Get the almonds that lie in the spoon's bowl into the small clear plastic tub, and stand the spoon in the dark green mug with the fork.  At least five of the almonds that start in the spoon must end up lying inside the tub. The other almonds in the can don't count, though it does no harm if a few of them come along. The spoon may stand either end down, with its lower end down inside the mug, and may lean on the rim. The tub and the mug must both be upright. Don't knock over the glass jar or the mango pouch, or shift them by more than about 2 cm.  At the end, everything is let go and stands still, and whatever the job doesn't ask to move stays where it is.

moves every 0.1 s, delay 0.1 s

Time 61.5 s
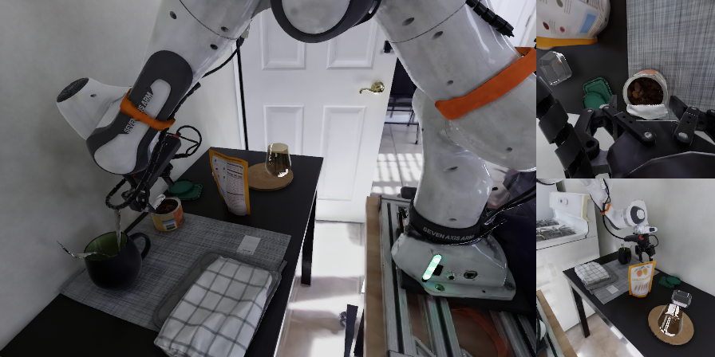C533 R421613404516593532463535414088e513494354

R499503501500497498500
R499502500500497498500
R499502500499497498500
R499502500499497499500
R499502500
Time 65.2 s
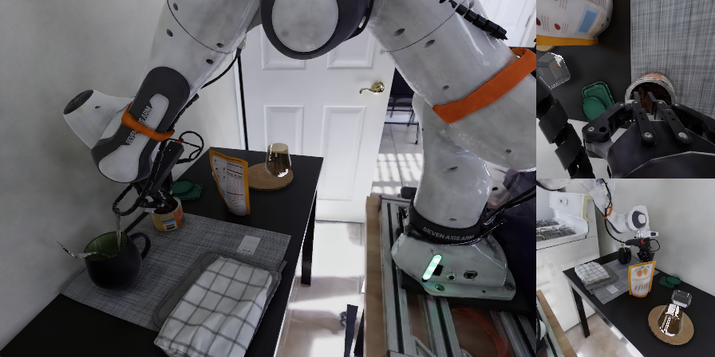C533 R423618406519593531464536414019e510498355

R501502501501503501500
R501501501501503501500
R501500500500503501500
R501500500500503501500
hold
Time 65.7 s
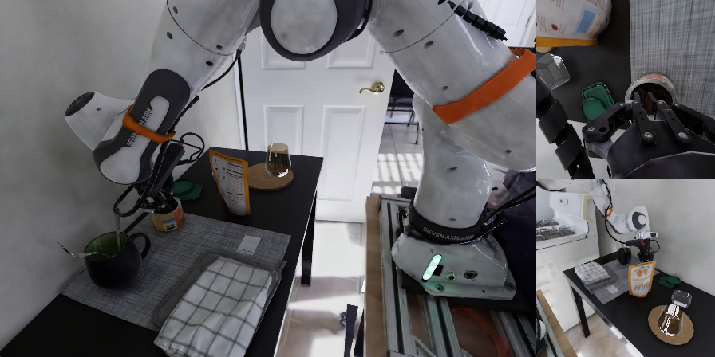C533 R423619407519593531462536415019e510498355

hold
hold
hold
hold
hold
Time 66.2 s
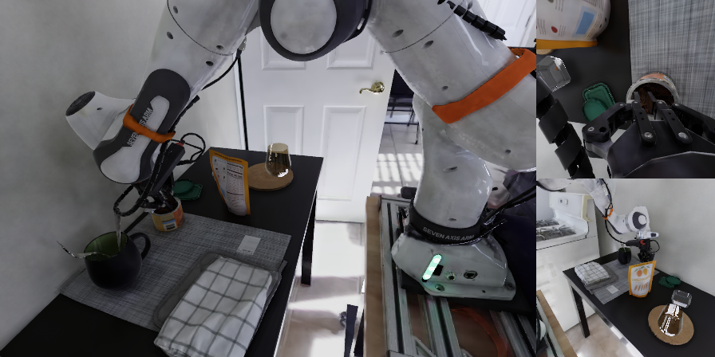C533 R423619407519593531460536416019e510498355

R500502499
R501504499
R501505500
R501505501
R501506501
R501506501
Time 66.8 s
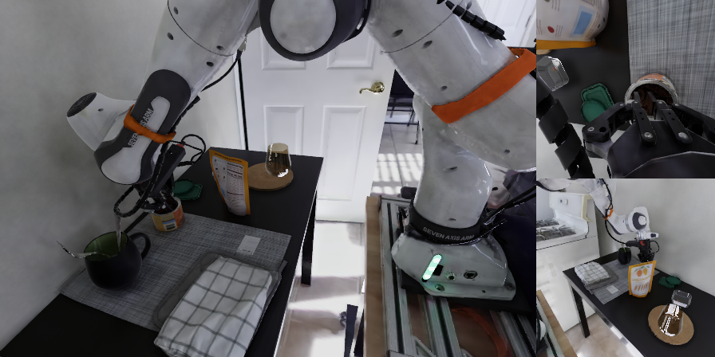C533 R423620407519593530460536415019e510498355

R501506502
R502506502
R502505502
R502505502
R501504502
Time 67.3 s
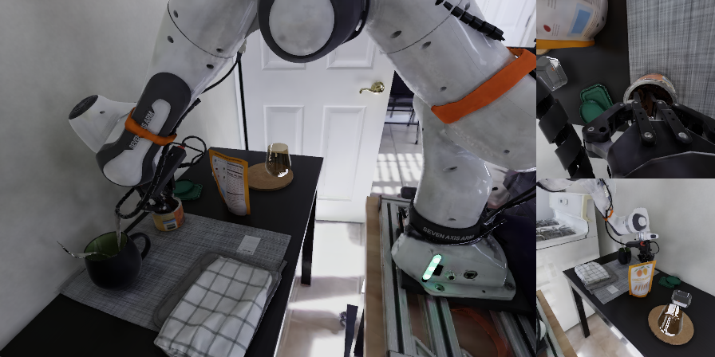C533 R423621407519593530460536415019e510499355

R501503501
R501502501
R501502501
R501502501
hold
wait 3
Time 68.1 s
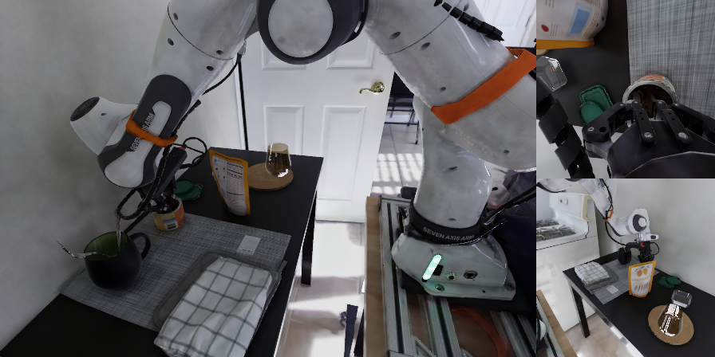C533 R424622407519593531461536415019e509499356

hold
hold
R500501501
R500502501
R501502501
R501503501
R501503501
R501503501
R501502501
R501502501
R501502501
R501502500
R501502500
hold
R500500500
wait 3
R500500500500500500493
R500500500500500500493
R500500500500500500494
hold
hold
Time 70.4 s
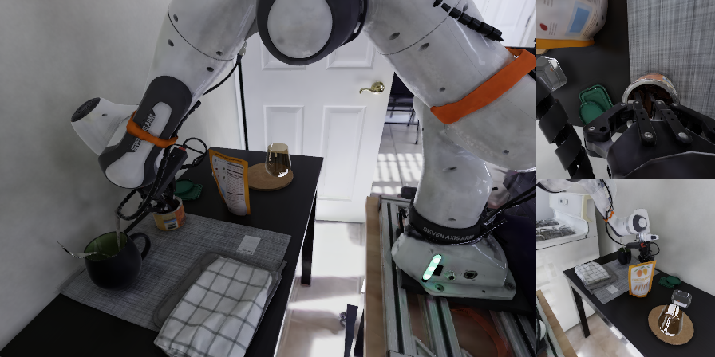C533 R424623407519593531460536415015e509499356

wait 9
R500499500500500500485
R500498500500500500485
R499497499500500500485
R499495499
R499493498
R498491497
R498492497
R498492497
R499492497
R499492497
R499492497
R499492497
R499492497
R499492498
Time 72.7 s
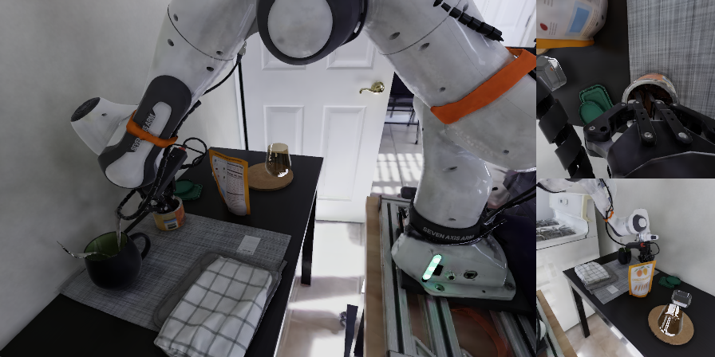C533 R423622407519593531461536415014e509499356

R500494498
R500496500
hold
hold
hold
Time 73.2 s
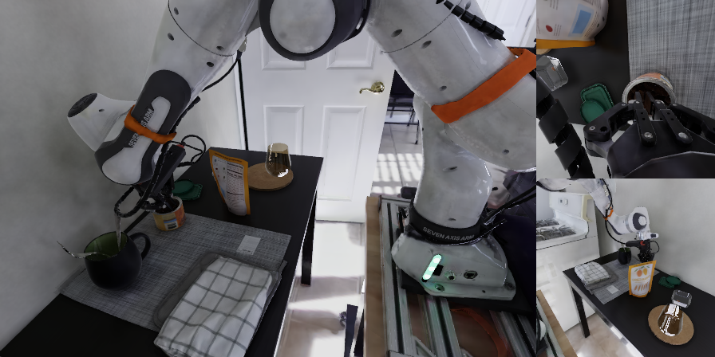C533 R423620407519593530460535415014e510498356

hold
R499496499
R498491497
R497481495
R496472494
R500468505498500501490
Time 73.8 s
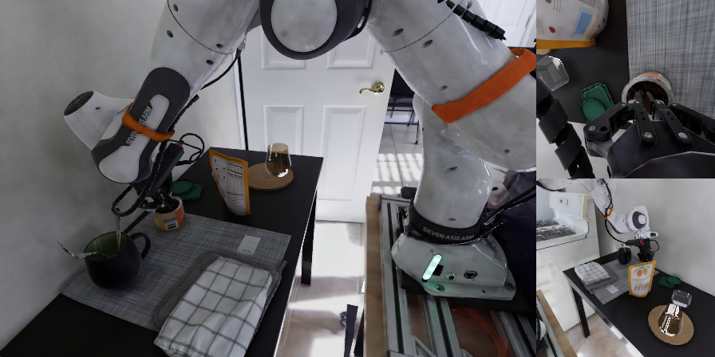C533 R422618406519593531461536415014e510497356

R506467516497500502490
R513474531495500503490
R520481540493499503490
R524487543492498503490
R524492542491498505490
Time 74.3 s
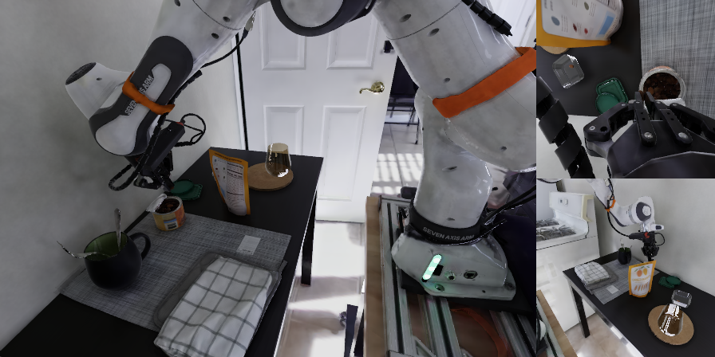C533 R424607414518594528458533416014e514492359

R522495538490497506490
R521497535490497507490
R520500535490497507490
R520502535489497507490
R519503534490497507490
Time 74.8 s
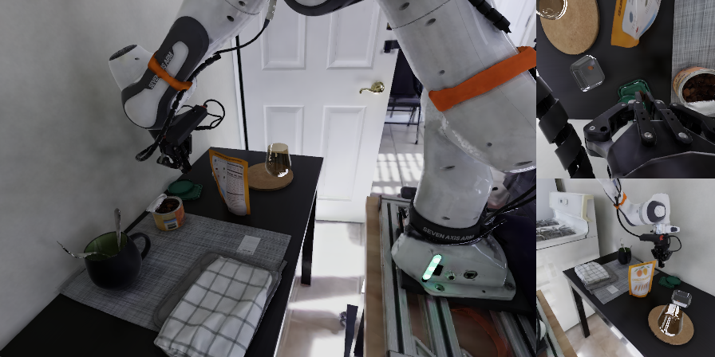C533 R433605431514597521457525413014e519488368

R519506535490497507490
R519509535491497508490
R518512534491497508490
R519515534491498508490
R518518535492498507490
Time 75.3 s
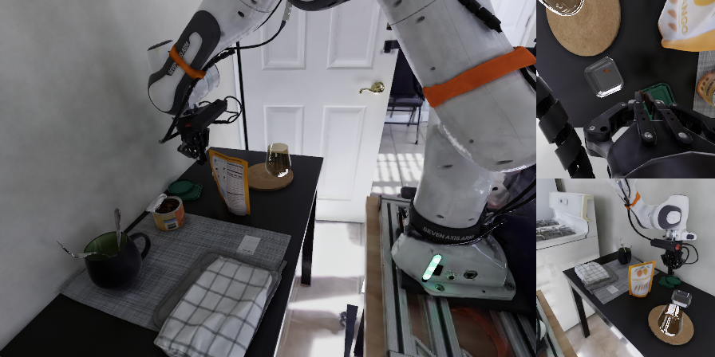C533 R441607446510599512456515411014e522488377

R517520535493498507490
R515525536493497507490
R514529536494497507490
R509528531495498507490
R504530526497498506490
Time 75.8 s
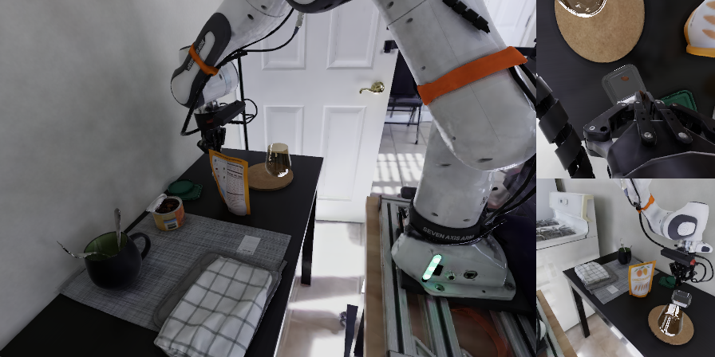C533 R451612459506600503456506410014e524489385

R499529521497498506490
R494525516498498505490
R493525514499498505490
R492523512500498504490
R493522511500498504490
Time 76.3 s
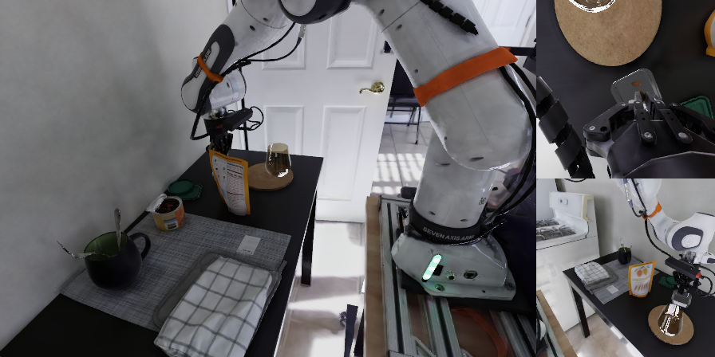C533 R454620463504600500456502410014e524493390

R493521511500498504490
R493518511500498505490
R493517511500499505490
R494517510500499504490
R494517510500499504490
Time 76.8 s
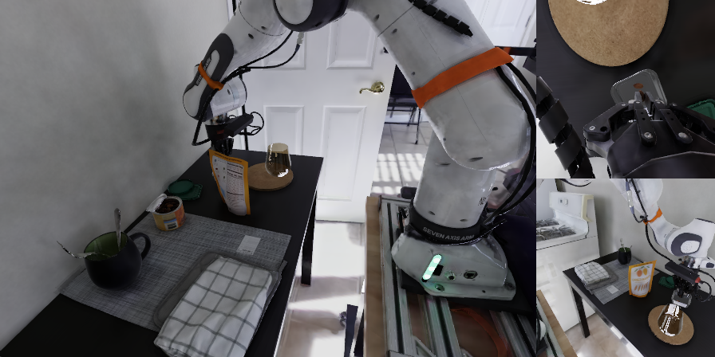C533 R454624464504600500456502410014e522496392

R494516509500498504490
R493513509500498504490
R493510509500499504490
R493508509500499504490
R494507509500499504490
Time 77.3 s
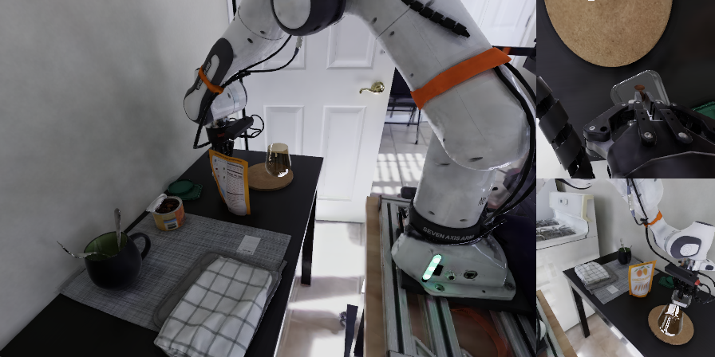C533 R454627464504600501457502410014e522497392

R494508509499499504490
R496507508500499504490
R497506506
R498503502
R498501499
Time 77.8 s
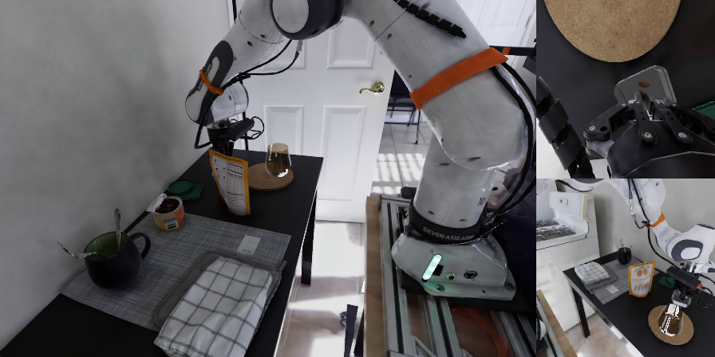C533 R453629467500600500457501410014e522499394

R498498498
R499498499500500500490
R501498499
R502499499
R502499499
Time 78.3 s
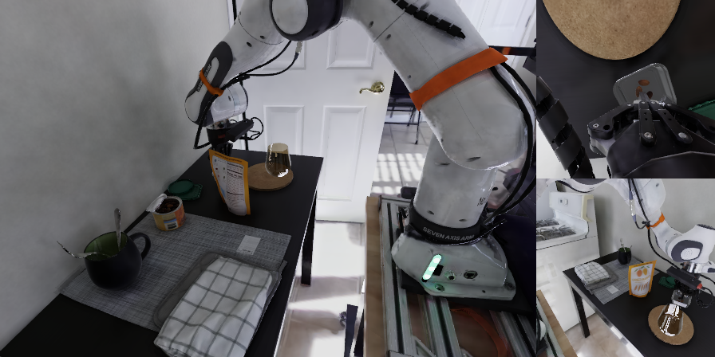C533 R452629467500600501457500410000e521499394

R502499499
R502499499
R502499499
R502499499
R502499499
R502499499
R502499499
R502499499
R502499499
R502499499
R502499499
R502492498
R501485498
R497467491
R494450485
R484447462500498500500
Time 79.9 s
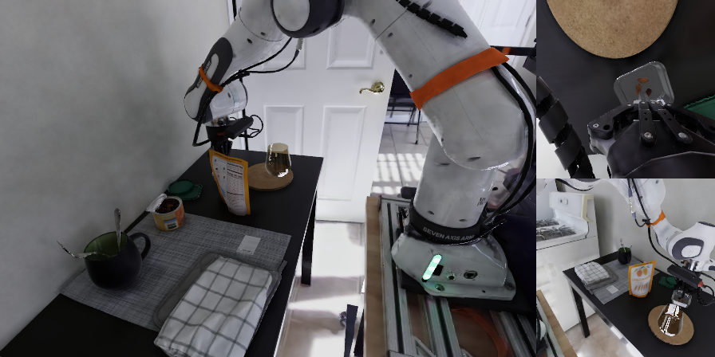C533 R451625467499600500458500409000e522497393

R476451442
R471463425501497499500
R469473418502497499500
R469481417502497499540
R469485419503497500540
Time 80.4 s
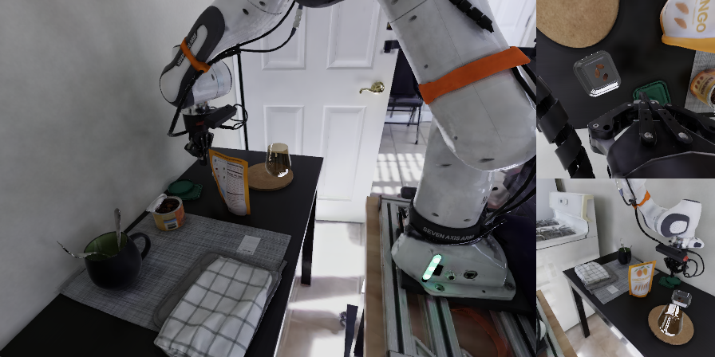C533 R439609444497600499462498408001e524487381

R468490423503497501540
R467493426503497502540
R471502437503498502540
R475509448503498502540
R483514467504500501540
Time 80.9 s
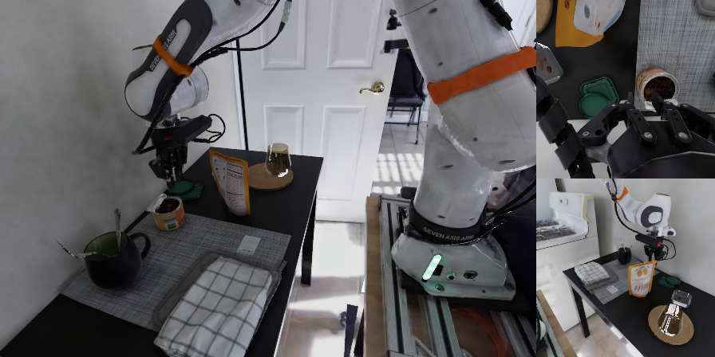C533 R426607413496600499467498406043e524484371

R488517482504500501540
R492515496503501501532
R493511503503501501523
R493508505503501501514
R493505505503501501505
